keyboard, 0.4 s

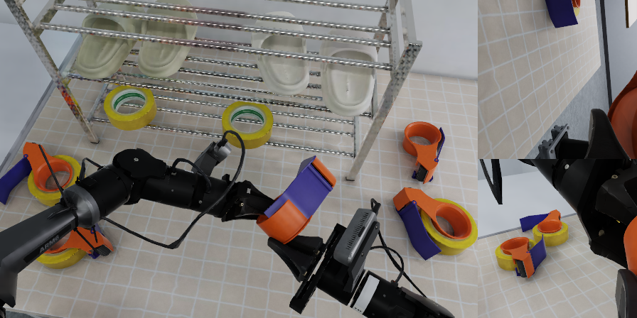R 61 540 202, -82 8 57, 57 6 82, 9. L 42 550 260, 91 42 -6, 39 -89 -24, 36. Camera 768, 0 84 55, 100 0 0

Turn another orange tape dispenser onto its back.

R> x9 L> d5 f3 s2 x36
